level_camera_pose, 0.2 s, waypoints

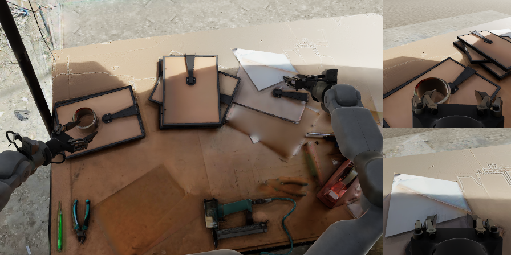R 385 1178 685, -27 69 67, 96 16 23, 62. L -351 1093 438, 51 54 67, 83 -9 -55, 77. Camera 1207, 0 93 37, 100 0 0
R596795421473569567596516523062 L412773359551554567583491445077

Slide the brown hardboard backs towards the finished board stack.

R594796425473570566596516523062 L423771358552555565583485447072
